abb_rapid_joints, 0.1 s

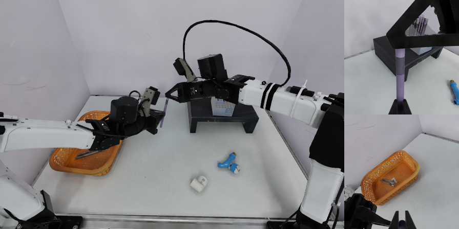R joints 43 108 98 -16 -23 17, 360 29 301, 33 85 -41, 75 -49 -43, 7. L joints -50 88 52 19 -10 -7, 325 53 235, 74 -62 -27, -63 -78 7, 7. Camera -169 10 668, 75 1 -66, 2 -100 1
T_ROB_R: MoveAbsJ [43.5,107.5,97.7,-16.0,-23.3,17.1], vmax, fine, tool0;
T_ROB_R: g_MoveTo 7.1;
T_ROB_L: MoveAbsJ [-50.4,87.6,52.4,19.4,-9.7,-7.4], vmax, fine, tool0;
T_ROB_L: g_MoveTo 6.8;

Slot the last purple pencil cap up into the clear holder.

T_ROB_R: g_MoveTo 0.0;
T_ROB_L: g_MoveTo 25.5;
